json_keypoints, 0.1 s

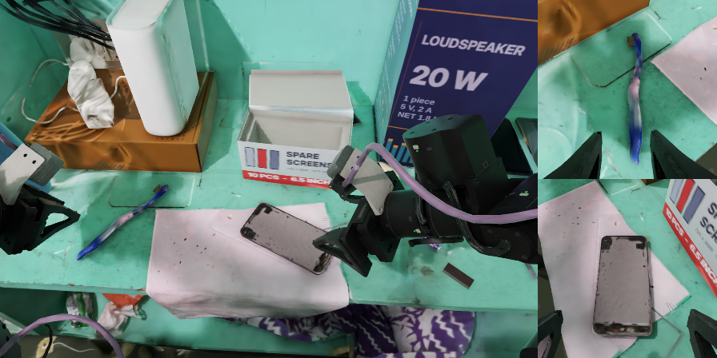R 204 -91 104, 37 66 -66, 87 -49 -1, 88. L 224 309 96, 54 -41 -74, -59 -81 3, 34. Camera -76 3 532, 64 0 -77, 0 -100 0
{"right": {"points": [159.6, -170.1, 182.9, 156.5, -64.3, 104.6, 250.8, -117.9, 103.5]}, "left": {"points": [160.0, 357.9, 184.8, 208.5, 286.6, 97.0, 240.2, 330.4, 95.7]}}

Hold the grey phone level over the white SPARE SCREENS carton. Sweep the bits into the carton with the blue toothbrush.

{"right": {"points": [161.3, -171.8, 185.9, 157.5, -65.9, 107.3, 253.0, -119.7, 106.6]}, "left": {"points": [162.9, 359.2, 191.1, 213.4, 285.6, 106.4, 246.1, 329.1, 105.6]}}
